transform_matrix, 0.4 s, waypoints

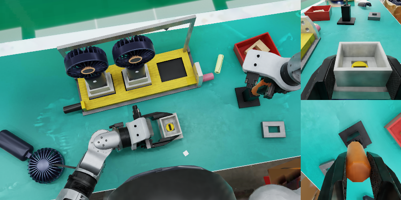R 243 -269 104, 9 15 -98, 85 -53 0, 22. L 198 -55 40, 10 -98 -18, -100 -9 -2, 49. Camera 98 16 731, 24 -4 -97, -17 -99 0
right matrix: 0.523 0.847 0.094 0.243 0.834 -0.531 0.149 -0.269 0.176 0.001 -0.984 0.104; gripper: 0.022
left matrix: -0.001 -0.995 0.095 0.198 -0.178 -0.094 -0.980 -0.055 0.984 -0.018 -0.177 0.040; gripper: 0.049

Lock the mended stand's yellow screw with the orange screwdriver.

right matrix: 0.517 0.851 0.094 0.244 0.838 -0.526 0.145 -0.269 0.173 0.004 -0.985 0.137; gripper: 0.000
left matrix: 0.001 -0.996 0.093 0.198 -0.177 -0.092 -0.980 -0.055 0.984 -0.015 -0.176 0.039; gripper: 0.008
